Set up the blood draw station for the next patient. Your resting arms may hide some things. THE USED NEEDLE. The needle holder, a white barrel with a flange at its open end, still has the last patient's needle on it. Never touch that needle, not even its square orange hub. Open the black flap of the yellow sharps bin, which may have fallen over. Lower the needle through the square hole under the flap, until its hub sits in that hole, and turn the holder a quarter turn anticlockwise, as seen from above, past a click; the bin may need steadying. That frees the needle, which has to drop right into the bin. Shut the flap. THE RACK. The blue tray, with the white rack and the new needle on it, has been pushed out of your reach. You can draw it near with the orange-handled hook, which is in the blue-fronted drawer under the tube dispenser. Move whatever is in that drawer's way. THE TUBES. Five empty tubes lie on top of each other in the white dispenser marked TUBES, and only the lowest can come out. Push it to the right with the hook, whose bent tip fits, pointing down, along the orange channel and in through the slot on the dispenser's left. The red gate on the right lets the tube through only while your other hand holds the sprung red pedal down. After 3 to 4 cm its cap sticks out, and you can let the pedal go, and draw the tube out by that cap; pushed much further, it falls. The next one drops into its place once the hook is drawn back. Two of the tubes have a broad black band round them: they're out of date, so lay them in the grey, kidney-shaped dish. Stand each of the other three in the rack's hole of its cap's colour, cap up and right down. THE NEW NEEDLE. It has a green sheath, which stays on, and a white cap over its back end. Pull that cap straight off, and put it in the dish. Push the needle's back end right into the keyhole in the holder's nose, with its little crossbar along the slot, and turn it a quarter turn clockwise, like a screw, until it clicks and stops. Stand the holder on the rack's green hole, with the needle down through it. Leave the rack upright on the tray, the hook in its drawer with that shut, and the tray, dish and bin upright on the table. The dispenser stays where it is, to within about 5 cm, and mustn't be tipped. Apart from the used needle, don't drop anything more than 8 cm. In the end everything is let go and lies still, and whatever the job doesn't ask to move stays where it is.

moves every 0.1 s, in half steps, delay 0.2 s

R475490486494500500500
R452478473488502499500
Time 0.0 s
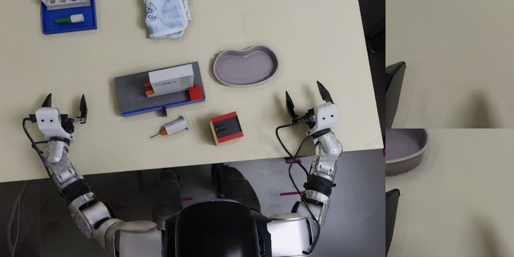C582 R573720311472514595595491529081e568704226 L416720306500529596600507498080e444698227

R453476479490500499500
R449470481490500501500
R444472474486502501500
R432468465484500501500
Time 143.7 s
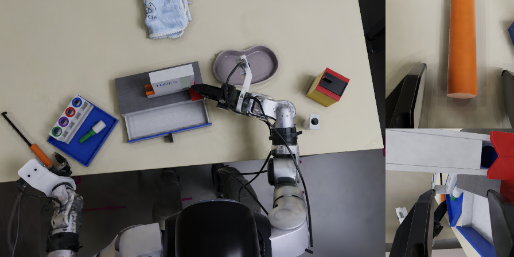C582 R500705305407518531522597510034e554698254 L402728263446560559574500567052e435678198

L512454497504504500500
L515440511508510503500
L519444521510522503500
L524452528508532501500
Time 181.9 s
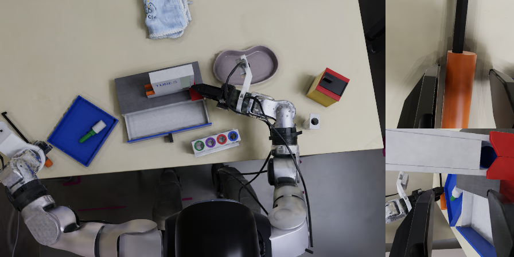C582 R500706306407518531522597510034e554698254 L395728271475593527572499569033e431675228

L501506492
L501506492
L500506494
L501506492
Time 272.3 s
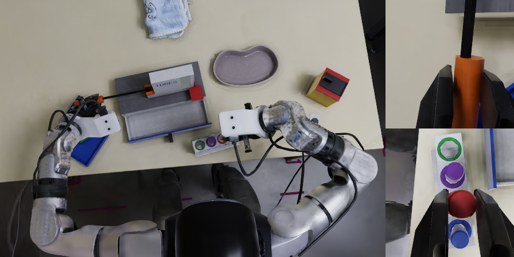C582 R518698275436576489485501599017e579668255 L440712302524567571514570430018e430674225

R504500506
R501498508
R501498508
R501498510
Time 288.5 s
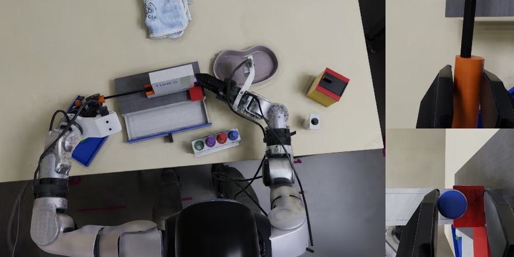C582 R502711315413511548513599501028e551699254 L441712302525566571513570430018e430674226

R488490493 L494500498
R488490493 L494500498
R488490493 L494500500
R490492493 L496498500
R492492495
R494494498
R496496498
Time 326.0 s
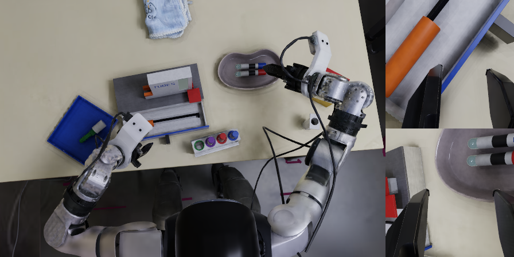C582 R547700316440567544576565503042e571675261 L471717276543582539570497429029e433684222

R501468484512464473500 L498514476503470490500
R503466488514466473500 L503530488503482492500
R503466488514466475500 L502542496502490496500
R505464488514466475500 L499540510
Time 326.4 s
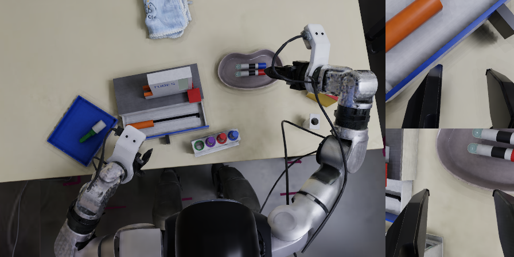C582 R547694313443574536582551526042e573665261 L471719271538578550583494445029e436690214

R507464490514466473500 L499534516
R505466488514466475500 L496522528e492496526
R505468488514466475500 L494514536e492494538
R495480482511464479500 L491510546
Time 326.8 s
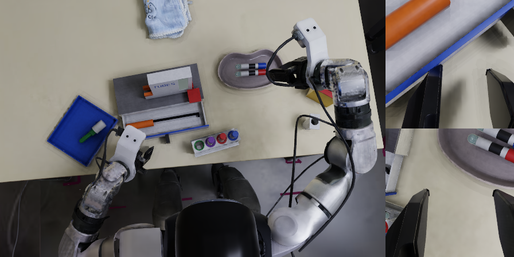C582 R547687310448581529580533550042e574656261 L470724275537577552585495448029e437691214

R487490477511462483500 L493510548
R478504468511460489500 L493512548
R470508468513458491500 L489512543
R462512463512456493500e513498485 L488512535
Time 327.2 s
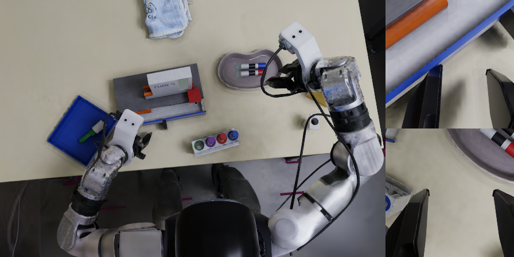C582 R545687305453586521569522569042e575653259 L469724285538576553585494447029e437691222

R460508465512456495500e511496487 L490512527
R460512463510456497500 L490510523
R460514463510456497500 L492508524
R462514463512456495500 L491504519
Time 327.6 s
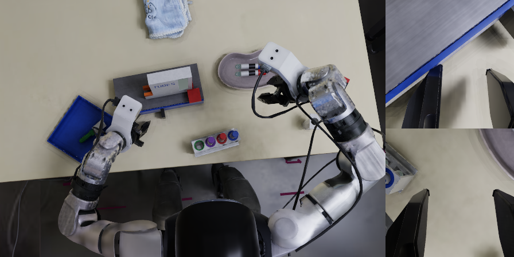C582 R540691299454588512552515584042e577653257 L468725291538577551585493447029e437690228

R462512465512456495500 L493500512
R464512468512456495500 L498500506
R466514470512458493500 L498498504
R464516468512458493500 L498498504
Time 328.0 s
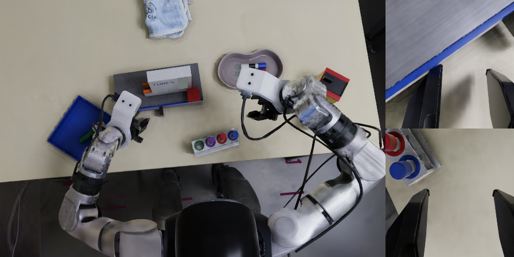C582 R533697289456590501524510596042e577655257 L467726293538578550585492447029e438690230

R464516468512458493500 L498498504
R477506484510472497500 L498498504
R481504489508476499500 L498498504
R481504491508476499500 L498498504
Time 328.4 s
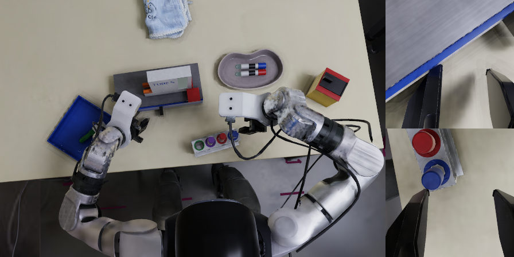C582 R527701281461592493499507600042e576656259 L467726293538578550585492448029e438690230

R477506486508474497500 L498498504
R484500497508484499500 L498498504
R488496501508488501500 L498498504
R488494503510488501500
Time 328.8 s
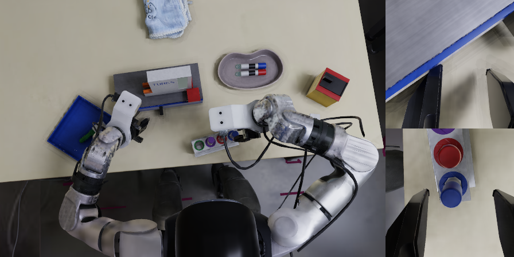C582 R524704277465593489485506599042e575657260 L467726293538578550585493448029e438690230

R486496501510488501500
R486496501508488501500e491510507
R486496503508490501500e491510507
R488494505508490501500
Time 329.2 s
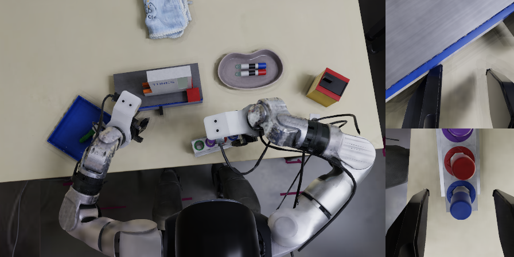C582 R522706275467593488478505597042e573658261 L467726293538578550585493448029e438690230

R489492507508492501500
R491492509508496501500
R493490510508498503500
R495488514506500502500
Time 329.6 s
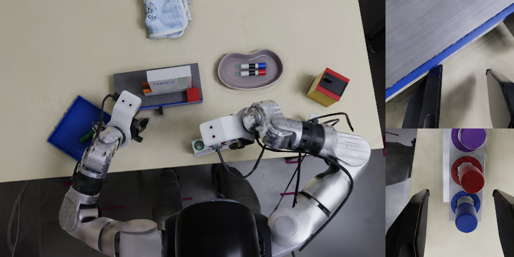C582 R521707274468594486472504596042e572659262 L467726293537578551585493448029e438690230

R497488514506502502500
R497488516506502502500
R497488516506502502500
R497488516506502502500
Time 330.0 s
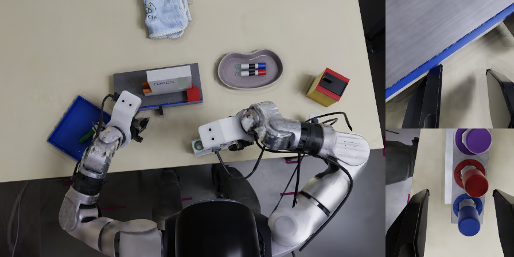C582 R521707274469594486471504596042e572659263 L467726293537578551585493448029e438690230

R497488516506502502500
R495488516506502502500
R495488516506502502500
R497488516506502502500
R497488516506504502500
R497488516506504502500
R497488516506504502500
R497488514506502504500
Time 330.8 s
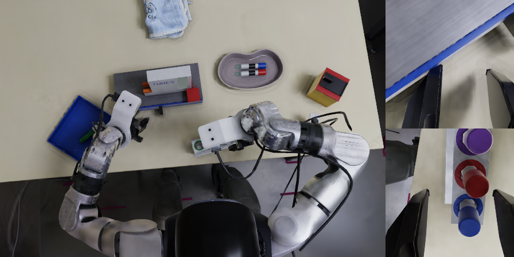C582 R521707273469594486471505596042e572659263 L467726293537578551585493448029e438690230

R495488514506502504500
R495490514506502502500
R495492512
R497492512
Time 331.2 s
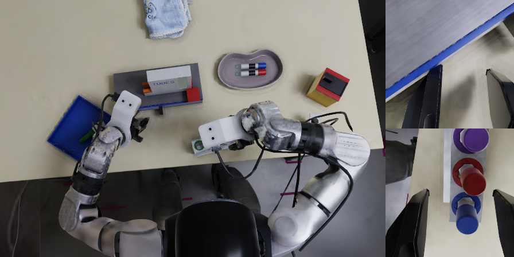C582 R521706274469594487471504596042e572659262 L467726293537578551585493448029e438690230

R499492512
R497492512
R497492512
R497492512
R499492512
R499492510
R497492508
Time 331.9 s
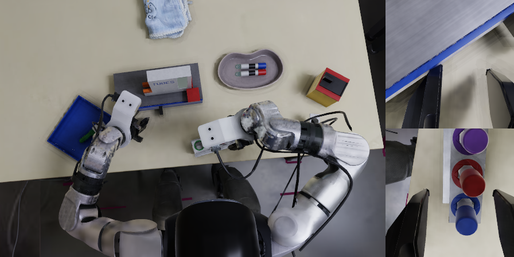C582 R521706274469594488472503596042e572659263 L467726293537578551585493448029e438690230

R497492508
R500494506
R498494506
R498494506
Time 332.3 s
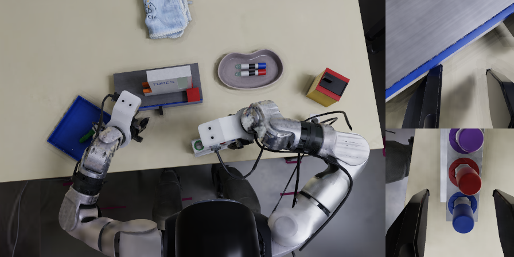C582 R521706275469594488472503596042e572659263 L467726293537578551585493448029e437689229

R498494506502500502510 L489482481500498500500
R498494506502500502510 L480464463500496500500
R495506508502500502505 L465458452498486498500
R493516510 L457466449496478496500
R489528509 L440474462496466498500
R489532507 L432480469498460498500
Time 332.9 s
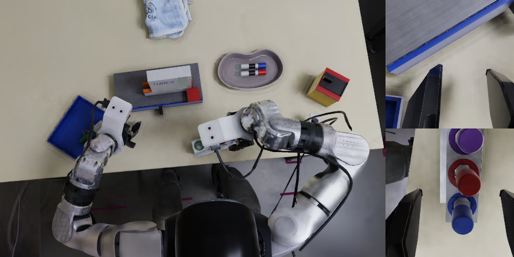C582 R520707275468594488472503596051e572660263 L460719288531577556590496456029e435688224

R494520506 L455492479496474498500
R494520506 L455498477496472498500
R490524503 L444498474494466498500
R492520503 L458502475494474498500e496490474
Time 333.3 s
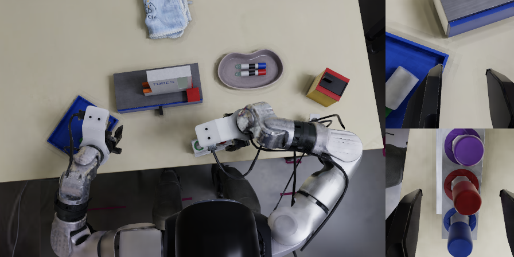C582 R519712275468594488472503596051e570663264 L449715285518576562597498475029e435688217

R492520503 L454502473494474498500e494484474
R492524503 L446500474496468496500
R492518501 L461500481496476494500
R492520503 L457502477494474496500
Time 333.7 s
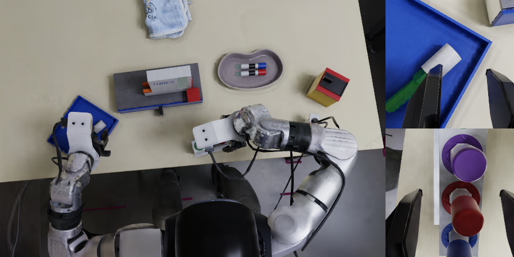C582 R517717274468594488472503596051e569665265 L438714282504576565600499495029e435687214

R490524503 L446504470492466495500
R494520504 L440506468494458496500e499494478
R498508506 L448512467494458496500e500492476
R498500504 L466516472496458496500
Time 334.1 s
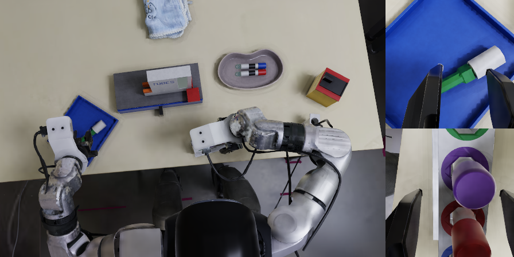C582 R516721274468594488472503596051e568668265 L427712279489576564599500517029e435688212

R498498504 L479520479498458496500
L488528475496458496500
L490528475496458496500
L495530478496460496500
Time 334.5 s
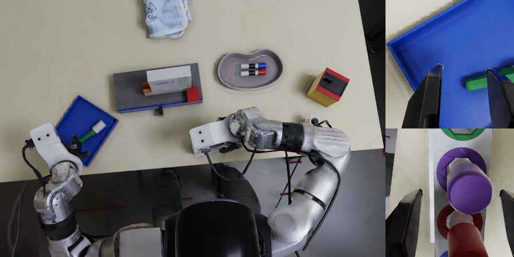C582 R516721275468594489472502596051e568668265 L421713276473575560591500541029e437690210

L495530480496462498500
L497528480496464498500
L499526482496470498500
L501522484496476498500
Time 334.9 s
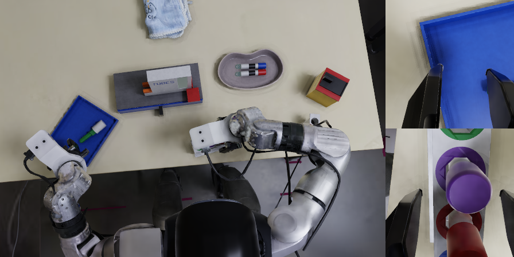C582 R516721275468594489473502596051e568668265 L416717272455574549574500568029e441696211

L501522486496480500500
L501520488496480500500
L501522488496482500500
L503520490496484500500
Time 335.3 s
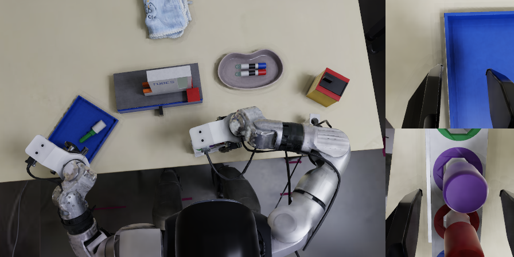C582 R516721275468594489472502596051e568668265 L415719270447574541560499580029e444699212

L505518492494494500500
L508514497494500498500
L512512497494506498500
L514510501496506498500
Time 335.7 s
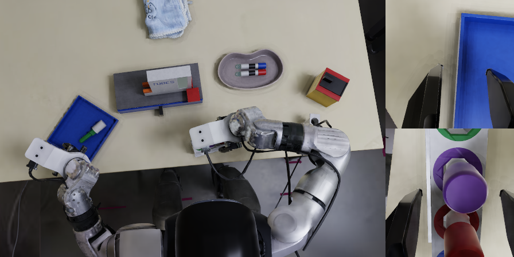C582 R516721275468594489472502596051e568668265 L413720269443574536553499585029e446701213

L514510501496508498500
L512510501496508498500
L514512501496508498500
L512512499494508500500
L512512499494506498500
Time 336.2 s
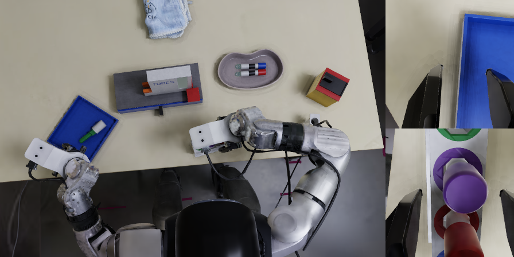C582 R516721275468594489472502596051e568668265 L413720269443574536552499585029e446701213

L514512499494508498500
L514512499496508498500
L514510499496508498500
L514510499496508498500
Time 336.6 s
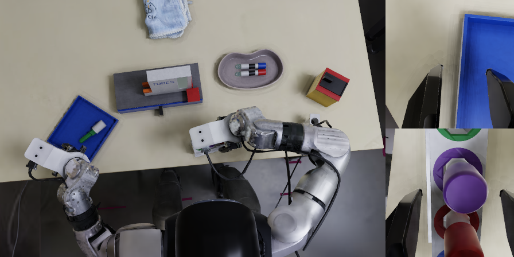C582 R516721275468594489472502596051e568668265 L413720269443574536552499585029e446701214

L514512499494508498500
L512510499496506500500
L512510499496506500500
L514512501496508498500
L514512499494508498500
L514512499494508498500
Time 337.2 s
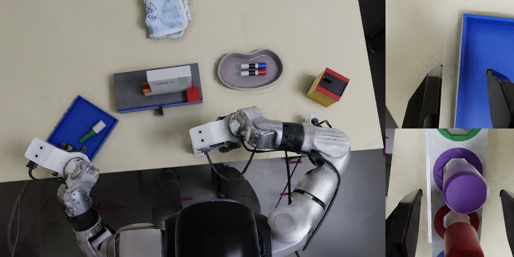C582 R516721275468594489472502596051e568668265 L413720269443574536552499585029e446701213

L514512499494508498500
L512512499494508498500
L512512499494508498500
L512512501494508498500
L514512501496508498500
L514512501496508498500
R500500500500500500464 L508518503496506498500
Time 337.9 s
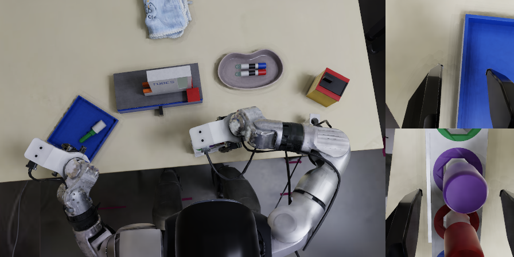C582 R516721275468594489472502596051e568668265 L413720269443574535552499585029e446700213

R500500500500500500464 L504526506496506498500
R500500500500500500478 L495534508494504498500
R500500500502500500486 L493538510494504498500
R500500500502500500486 L491540511494504498500
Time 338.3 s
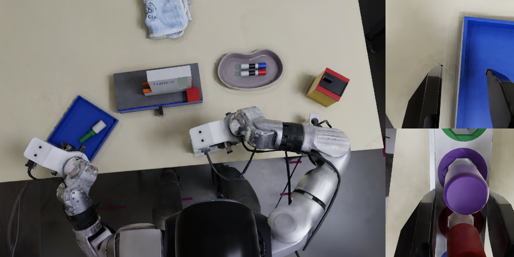C582 R516721275468594489472502596030e568668265 L412721270443574536552499585029e446701214

R500500500502500500486 L489540511494504500500
L498530506494506500500
L504518502494506500500
R502492500 L510510501496508500500
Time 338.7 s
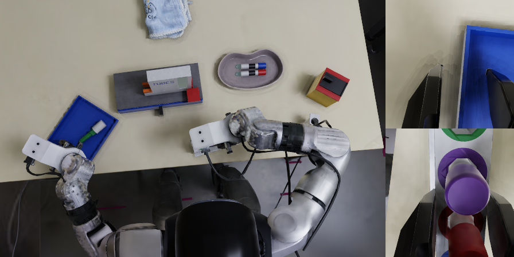C582 R516721275468594489472501596030e568668265 L408726272443574534551499586029e446701216

R502482500 L512510501496508500500
R500474500 L512510499496508500500
R498470498 L512510499496506498500
R498474498 L512510499496506498500
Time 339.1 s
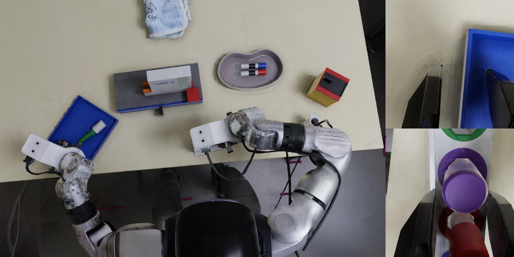C582 R516719275468594491473500596030e568668265 L408726272442574535551499586029e446701216

R498482498 L512510499496506498500
R498484498 L512510501496508498500
R500482498 L512510501496508498500
R498478498 L512512499496506498500
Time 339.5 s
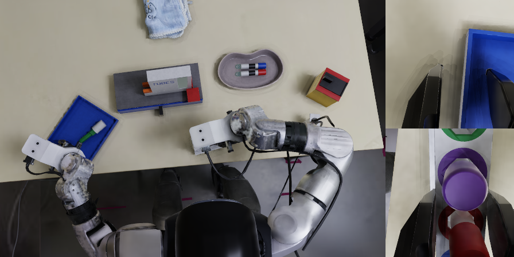C582 R516716275468594491473500596030e568665265 L408726272442574535551499586029e446701216

R498478498 L512512499496506498500
R498484498 L512512499494506498500
R500490498 L512512499494506498500
R500494498 L514512499494506498500
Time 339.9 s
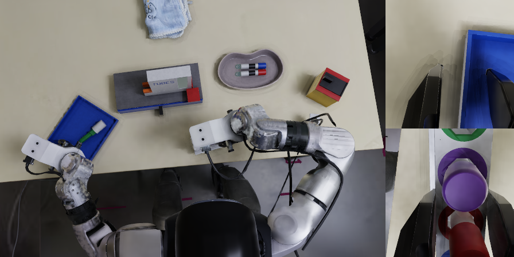C582 R516713275468594491473500596030e568664265 L408726272442574535551499586029e446700216

R498494500 L514512499496508498500
R498494498 L514512499496508498500
R498494500 L514510501496508498500
R498494498 L514510499496508498500
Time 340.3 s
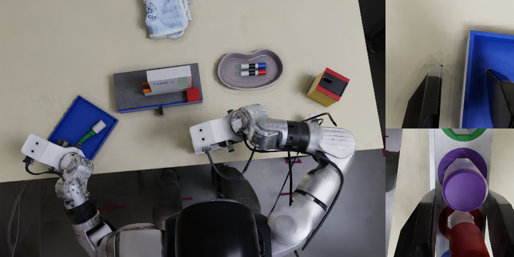C582 R516713275468594491473500596030e568664265 L408726272442574534550499586029e446700216

R498496500 L514510499496508498500
R498496500 L514510499496508498500
R498496500 L514510499496506498500
R498496500 L514510499496506498500
R498496500 L512510501496506498500
R498496498 L512510501496506498500
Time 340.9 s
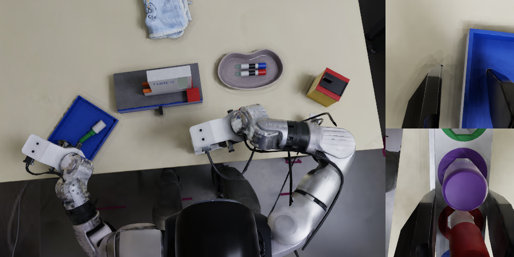C582 R516713275468594490473500596030e568664265 L408726272443574535551499586029e446700215

R498496498 L512510501496506498500
R498496500 L510510499496504498500
R498496500 L510510499496504498500
L510510501496506498500
L510510501496506498500
L510510501496506498500
L510508501496504498500
L510508499
L510508499
L510508501496506500500
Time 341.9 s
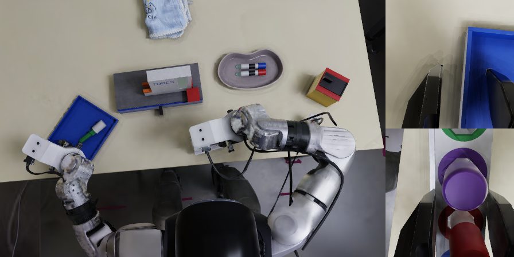C582 R516712275468594490472501596030e568663265 L408727272443574535551500586029e446700216

L510508501496506500500
L510508501498506498500
L510508501
L510508499
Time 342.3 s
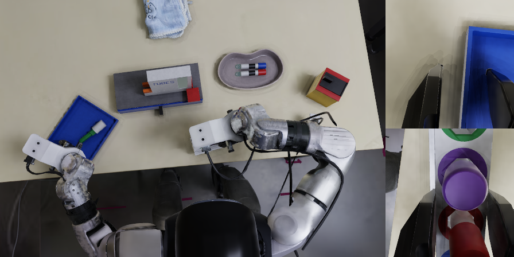C582 R516712275468594490472501596030e568663265 L408727272443574535552500586029e446701216

L508506499
L508506499
L508506501
L508506501
L506508498496504500470
L504510500496504500470
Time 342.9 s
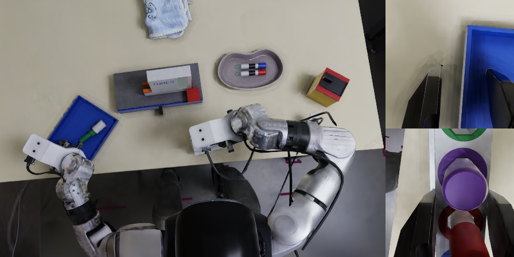C582 R516712275468594490472501596030e568663265 L409727272443574535552500585029e446700215

L506510500496504498485
L506510498
L508510499
L508508499
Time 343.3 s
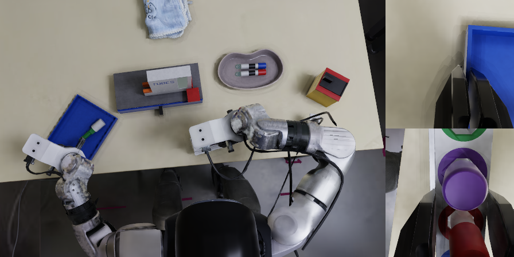C582 R516712275468594490472501596030e568663265 L408727272443574535552499585003e445700215

L508508499
L508510499
L504510494496512500498
L503508492496518500498
L503508488496526500498
L501510486496530498498
